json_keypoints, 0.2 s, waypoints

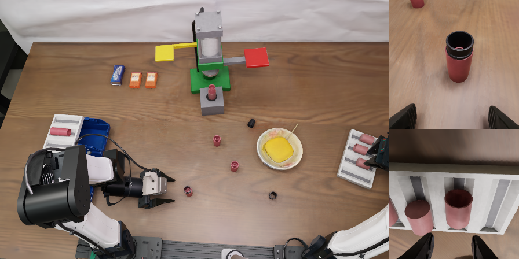R 281 -429 63, 13 28 -95, -92 38 -1, 35. L 171 144 24, 8 -85 -52, -100 -9 0, 58. Camera -6 -4 856, 41 10 -90, 6 -100 -8
{"right": {"points": [265.1, -463.2, 177.1, 306.5, -439.8, 63.5, 255.4, -418.5, 62.8]}, "left": {"points": [161.9, 246.9, 85.4, 132.0, 141.0, 23.4, 210.1, 147.9, 23.6]}}

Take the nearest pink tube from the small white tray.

{"right": {"points": [259.7, -464.2, 174.0, 299.1, -442.1, 59.6, 249.1, -420.2, 59.6]}, "left": {"points": [161.8, 246.7, 85.6, 132.0, 140.8, 23.7, 209.9, 147.7, 23.8]}}
